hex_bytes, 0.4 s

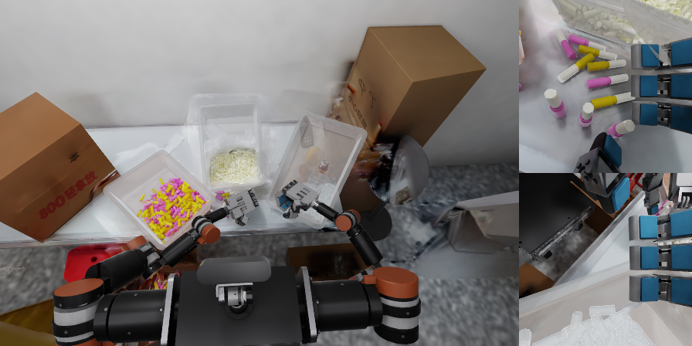R 126 1207 550, -20 94 -29, 24 -24 -94, 12, tips -99 -72 131, -87 -93 122, -62 -109 119, -36 -123 114. L -71 1318 604, -35 89 30, 50 -9 86, 24, tips -101 69 134, -93 105 129, -66 119 126, -38 130 118. Camera 1370, 1 84 53, 100 -1 0

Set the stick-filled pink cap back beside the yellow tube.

800800800800800800E5680080080080080080080080080080080080077972C5CD7B57C68A1CF780D7FB803800800800800800800800800800
